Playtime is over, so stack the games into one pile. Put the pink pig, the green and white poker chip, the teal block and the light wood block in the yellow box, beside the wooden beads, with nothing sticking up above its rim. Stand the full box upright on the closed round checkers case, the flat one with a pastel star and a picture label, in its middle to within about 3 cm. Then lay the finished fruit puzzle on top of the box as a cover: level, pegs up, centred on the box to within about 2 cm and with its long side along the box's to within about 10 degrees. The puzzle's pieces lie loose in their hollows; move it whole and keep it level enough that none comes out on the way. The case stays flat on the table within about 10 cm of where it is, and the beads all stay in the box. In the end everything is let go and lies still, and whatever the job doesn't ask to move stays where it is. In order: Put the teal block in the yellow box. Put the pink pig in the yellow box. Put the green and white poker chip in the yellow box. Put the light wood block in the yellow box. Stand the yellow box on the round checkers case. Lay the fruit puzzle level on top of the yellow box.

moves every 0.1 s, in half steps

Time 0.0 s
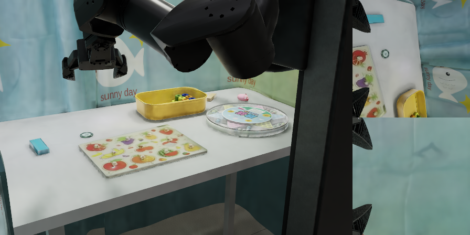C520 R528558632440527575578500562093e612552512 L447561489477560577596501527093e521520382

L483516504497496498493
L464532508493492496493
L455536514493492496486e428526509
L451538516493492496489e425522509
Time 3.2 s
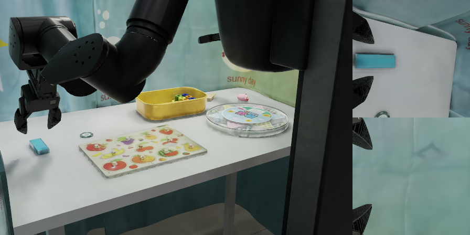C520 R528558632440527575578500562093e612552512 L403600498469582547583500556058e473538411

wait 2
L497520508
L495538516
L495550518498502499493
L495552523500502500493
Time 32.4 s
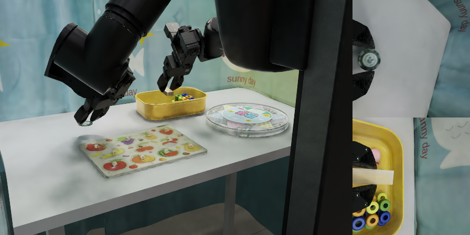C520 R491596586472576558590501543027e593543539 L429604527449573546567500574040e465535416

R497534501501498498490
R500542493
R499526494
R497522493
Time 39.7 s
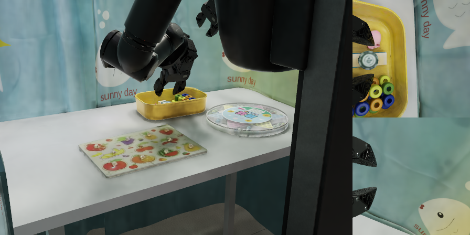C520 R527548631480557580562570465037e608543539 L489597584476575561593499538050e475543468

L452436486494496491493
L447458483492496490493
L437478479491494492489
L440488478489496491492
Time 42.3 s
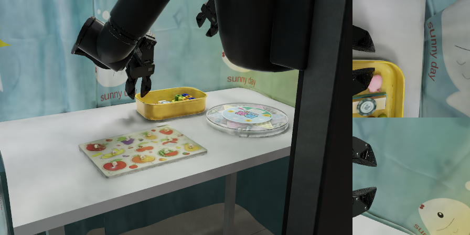C520 R527548631480557580562570465037e608543539 L466600574486587547589490544027e463536466

L511554498
L508544498
L507524500498500499474
L507510497498500499474
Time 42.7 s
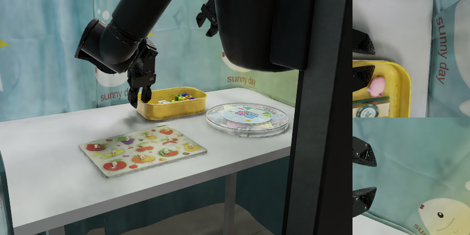C520 R527548631480557580562570465037e608543539 L466607574486588546589491544011e465537466

L506502499501500498482
hold
hold
hold
L503482499
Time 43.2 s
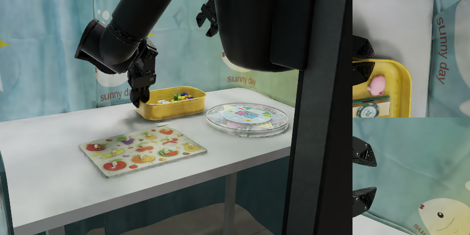C520 R527548631480557580562570465037e608543539 L467607574487588546589490544004e465537466

L503462499
L498446506
L496442510e503500507
L496460510e506502506
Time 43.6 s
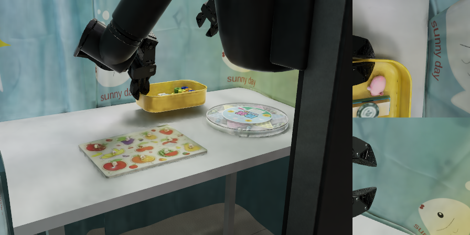C520 R527548631480557580562570465037e608543539 L467599573486588546589491544004e464537466

L501482510
L501496503
L501496503
L501496503
L501496503
L501496503
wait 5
L521488497
L545476493
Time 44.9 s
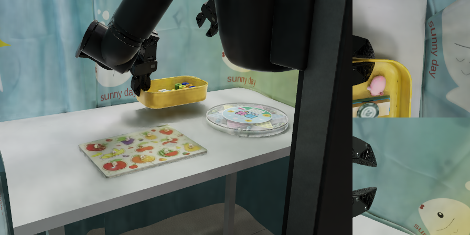C520 R527548631480557580562570465037e608543539 L469596574486587546589490545004e466538466

L565476492500508500497
L569480489500512500497
L571488489500514500497
L575494486500518500497
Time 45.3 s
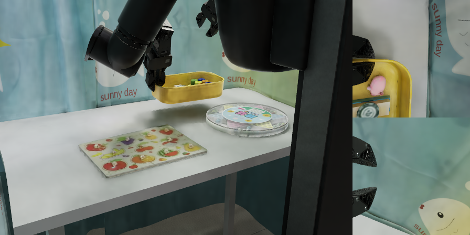C520 R527548631480557580562570465037e608543539 L483592572490587548592490537004e469540466

L576500485500522500497
L574502485500522500497
L574502485498522499497
L575502486498524499497
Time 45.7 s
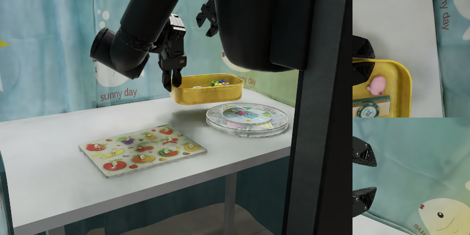C520 R527548631480557580562570465037e608543539 L498591569498587548597490523004e471541466

L574502488499524502497
L573502490500524500497
L573504490500522500497
L570504488501522503497
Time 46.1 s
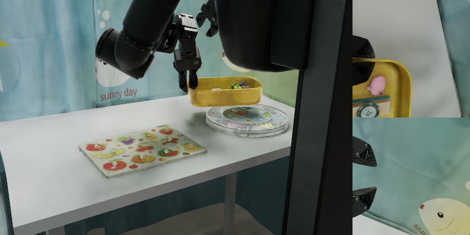C520 R527548631480557580562570465037e608543539 L512592567506587548599490507004e474542469

L572504487500524500497
L570504488500522500497
L542502494499512502497
L536510492500512500497e495494508
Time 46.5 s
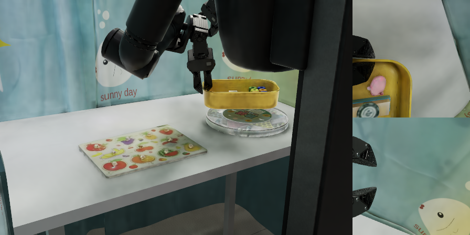C520 R527548631480557580562570465037e608543539 L524592565512587547599489494004e476542471

L532518494500512500497e490492508
L530522491499510502497
L521516492499508502497
L515518495
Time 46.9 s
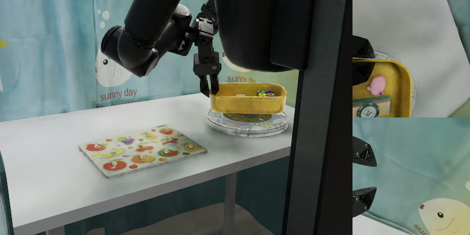C520 R527548631480557580562570465037e608543539 L530595564515587546599490488004e476541472

L504520498
L501520498
L502518497e488494500
L502518494e487492501
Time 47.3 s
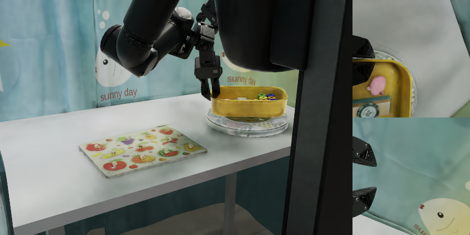C520 R527548631480557580562570465037e608543539 L531598564515587546599489487004e475541472

L499516494
L499514497
L498512499
L498510499500502500517
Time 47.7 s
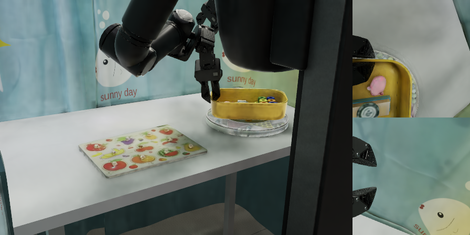C520 R527548631480557580562570465037e608543539 L531600564516587546599489487005e475541472

L499508497500502500517
L495508497501500503514
L495508497498500503506
L496508495
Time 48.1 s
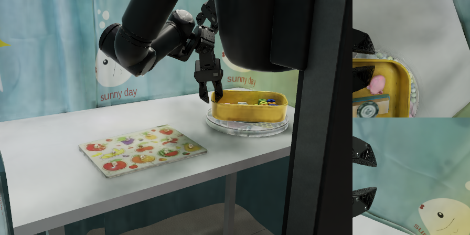C520 R527548631480557580562570465037e608543539 L531600564516587546599489486020e474541472

L498506496
L496506495
L498506496
L498504496
L498504499
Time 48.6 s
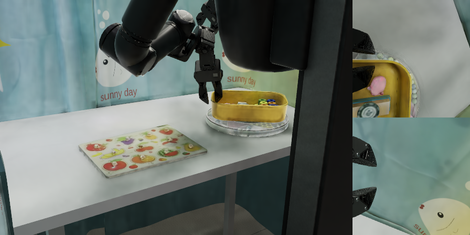C520 R527548631480557580562570465037e608543539 L531601564515588546599490486020e475540473

hold
hold
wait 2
L500468500
L498438499
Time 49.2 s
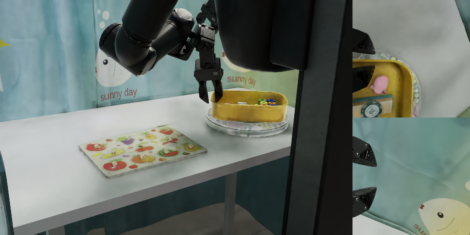C520 R527548631480557580562570465037e608543539 L531598563515588545599490486020e474540472

L480432494505508496509
L460444481505514496509
L437476469504516498516
L438496467505520496512
